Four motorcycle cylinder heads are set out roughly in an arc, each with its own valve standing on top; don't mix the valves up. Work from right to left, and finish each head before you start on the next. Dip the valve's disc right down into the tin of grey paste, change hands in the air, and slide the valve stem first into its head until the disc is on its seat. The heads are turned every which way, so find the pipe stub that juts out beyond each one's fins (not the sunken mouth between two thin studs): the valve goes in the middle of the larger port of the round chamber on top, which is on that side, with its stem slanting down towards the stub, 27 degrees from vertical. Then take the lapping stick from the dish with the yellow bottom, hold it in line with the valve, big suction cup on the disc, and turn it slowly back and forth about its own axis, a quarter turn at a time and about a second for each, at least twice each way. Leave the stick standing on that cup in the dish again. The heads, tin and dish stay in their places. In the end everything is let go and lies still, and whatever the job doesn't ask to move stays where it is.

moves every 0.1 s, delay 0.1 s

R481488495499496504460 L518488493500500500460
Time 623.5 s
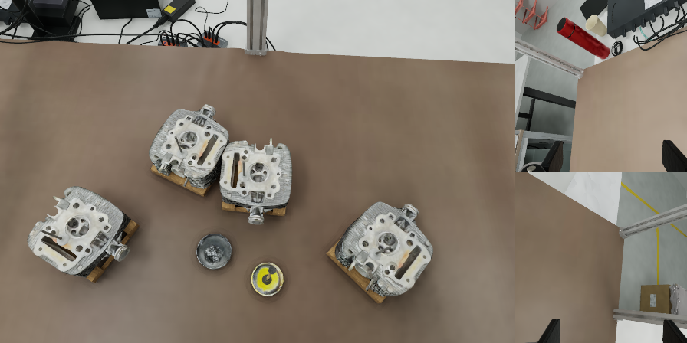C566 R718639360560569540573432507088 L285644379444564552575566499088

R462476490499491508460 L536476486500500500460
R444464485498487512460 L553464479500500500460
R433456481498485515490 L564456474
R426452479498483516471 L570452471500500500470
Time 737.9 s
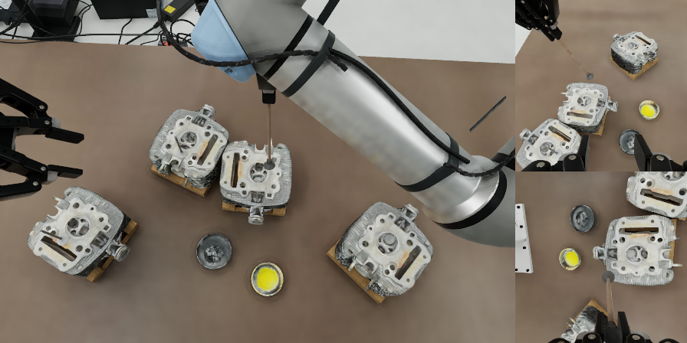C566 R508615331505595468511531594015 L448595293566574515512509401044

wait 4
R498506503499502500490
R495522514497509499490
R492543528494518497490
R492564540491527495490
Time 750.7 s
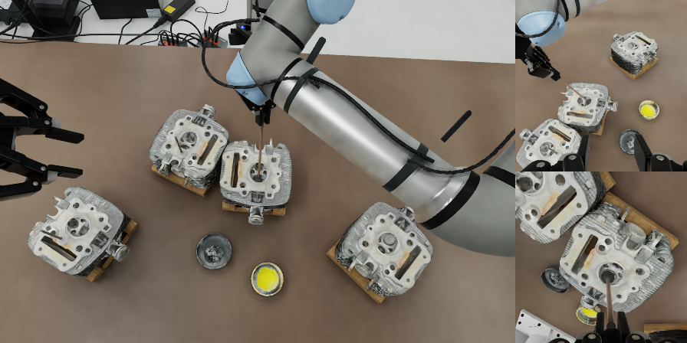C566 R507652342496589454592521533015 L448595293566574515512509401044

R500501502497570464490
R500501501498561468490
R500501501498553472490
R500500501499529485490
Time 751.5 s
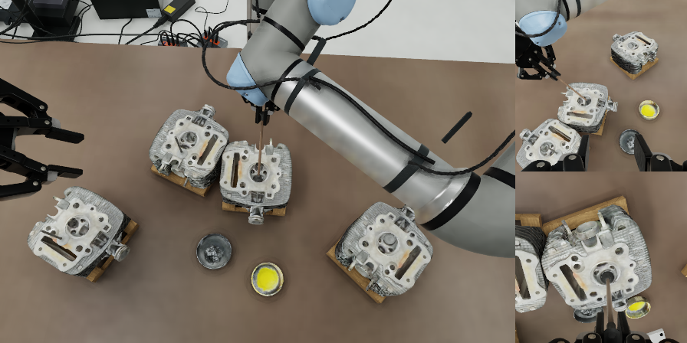C566 R507652343497589454592485465015 L448595293566574515512509401044

R499499499503437533490
R500499499503431536490
R500499499503429537490
R500499499503429537490
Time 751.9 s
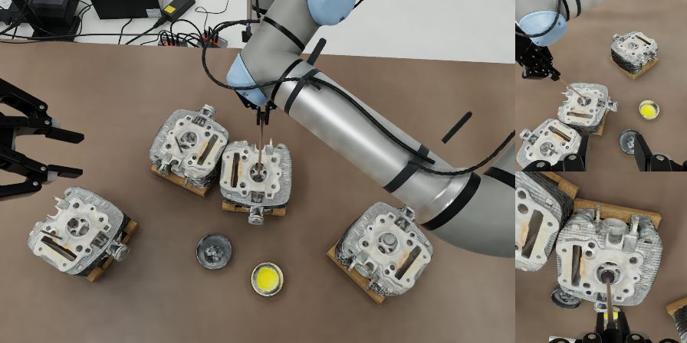C566 R507652342497589454599511513015 L448595293566574515512509401044

R500499499503430536490
R500499500503439532490
R500499500502447528490
R500499500501471516490
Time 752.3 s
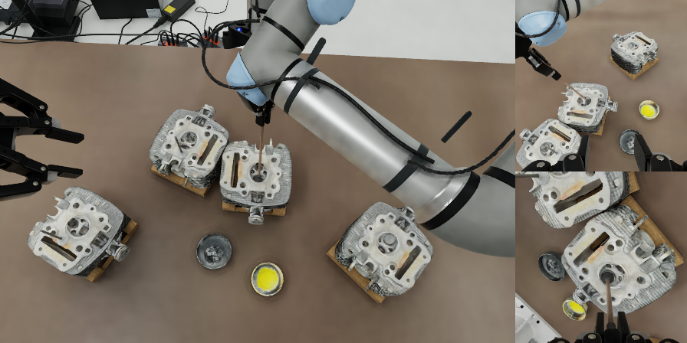C566 R507652342496589455564537567015 L448595293566574515512509401044

R499499500500492504490
R499499501499519491490
R499500501498538480490
R499500501497554472490
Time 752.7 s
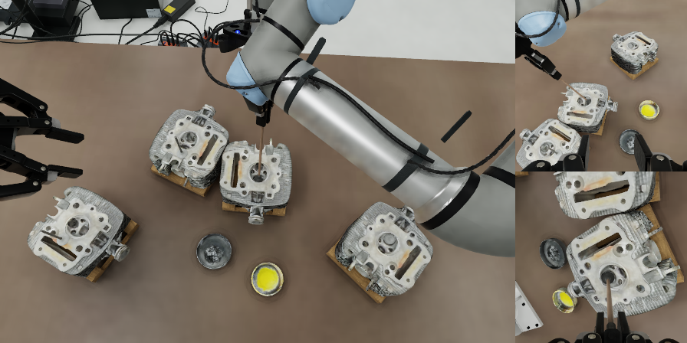C566 R507652342496589454561538569015 L448595293566574515512509401044

R499500502497563467490
R499500502497568464490
R499500502497571463490
R500501502497571463490
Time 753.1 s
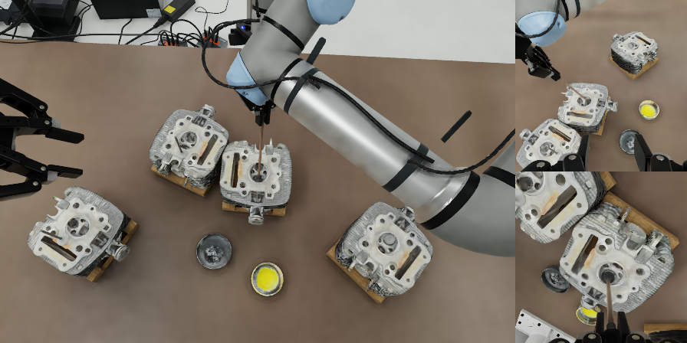C566 R507652342497589454595517526015 L448595293566574515512509401044

R500500502497570464490
R500501501498561468490
R500500501498553472490
R500500501499537481490
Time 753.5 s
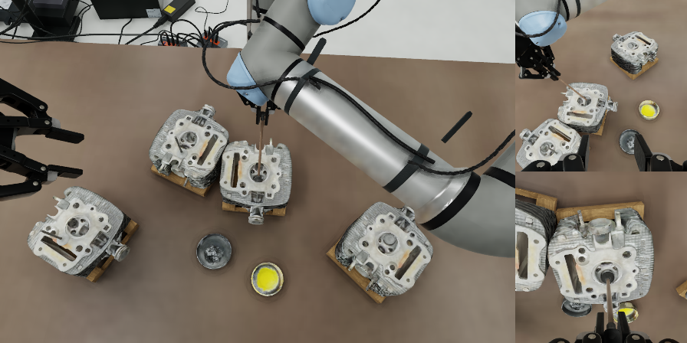C566 R507652343497588454595489471015 L448595293566574515512509401044

R500500501499524488490
R500500501499513494490
R500500501500506497490
R500500501500503499490
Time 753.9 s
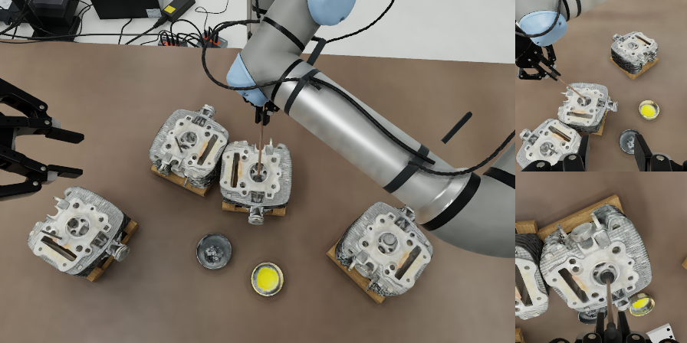C566 R507652343496588454586479454015 L448595293566574515512509401044

hold
hold
hold
hold
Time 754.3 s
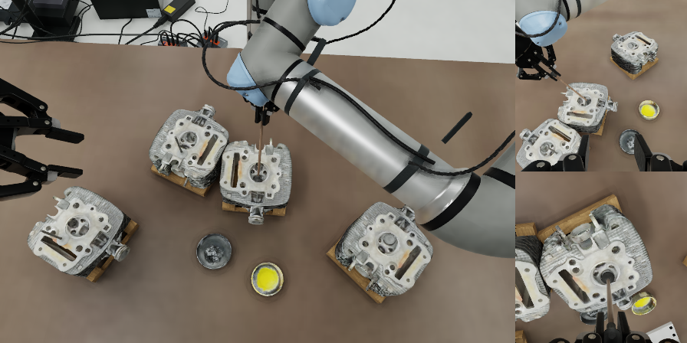C566 R507652343496589454585479452015 L448595293566574515512509401044

R500494503
R501489506
R501477512
R501465519
R500456499502492502490
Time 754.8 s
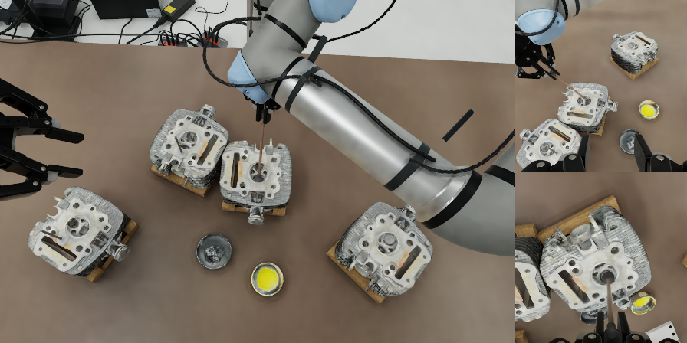C566 R507651344496588453585478452015 L448595293566574515512509401044

R501452478503485503490
R502451456505478505490
R503450441506474506490
R506453432507472507490
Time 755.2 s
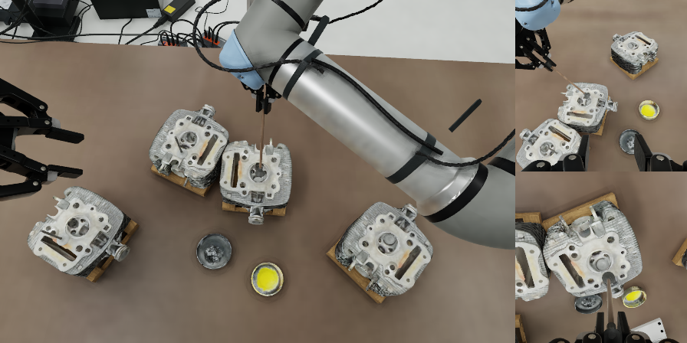C566 R507638339499590456591482462015 L448595293566574515512509401044

R505454427507471507490
R506453426507470507490
R506453426507470507490
R505465443505477505490
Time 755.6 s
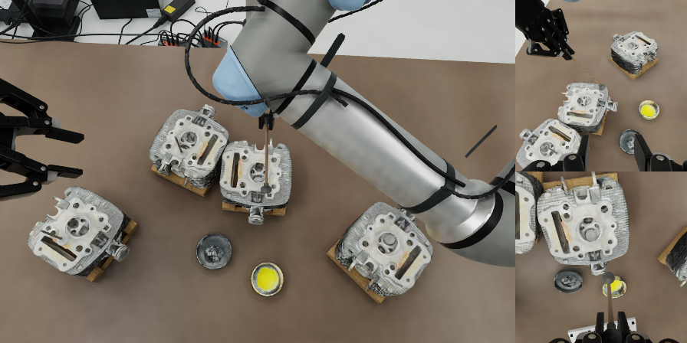C566 R508627322504592461598489484015 L448595293566574515512509401044

R504476461503484504490
R503486477502491502490
R502493488501495501490
R501497494
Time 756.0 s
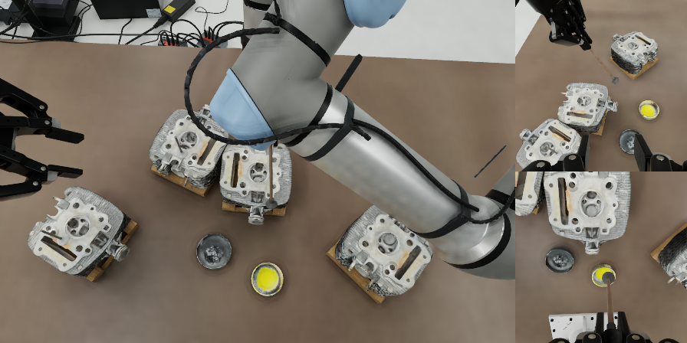C566 R509621313505593465600493496015 L448595293566574515512509401044

R500499497
hold
hold
hold
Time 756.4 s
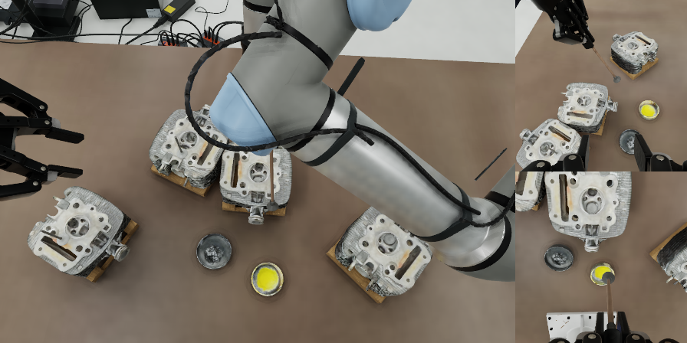C566 R509621312506594465600493498015 L448595293566574515512509401044

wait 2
R501509496501495501490
R503532481503482503490
R505562459507463507490
R507588433511443512490
R507602410514428516490
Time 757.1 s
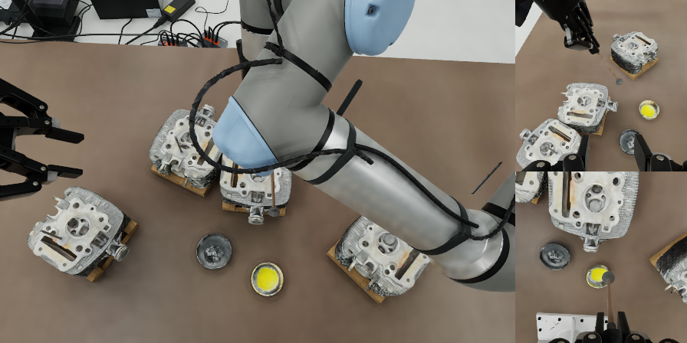C566 R510628308508594468599495511015 L448595293566574515512509401044

R505582423512440514490
R504574413514436516490
R502559411515438517490
R502546411515441518490
